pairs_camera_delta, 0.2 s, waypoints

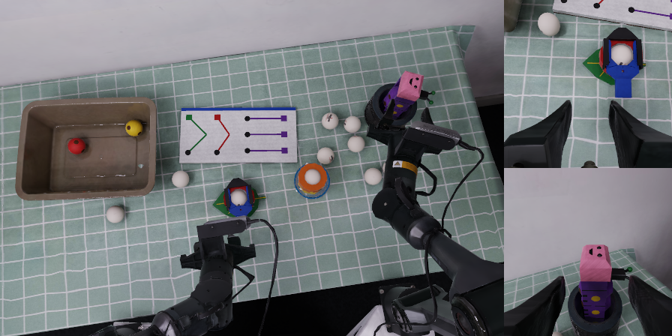R 317 -116 858, 26 -84 47, 96 26 -7, 60. L -68 146 882, -4 -31 95, 99 -15 -1, 39. Camera 1002, 0 -23 -97

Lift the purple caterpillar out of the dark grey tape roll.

R: position x=+5 y=-19 z=+11 rotation rx=+0.2 ry=-0.1 rz=+0.0 grip=-1 | L: position x=+0 y=+0 z=+0 grip=+1
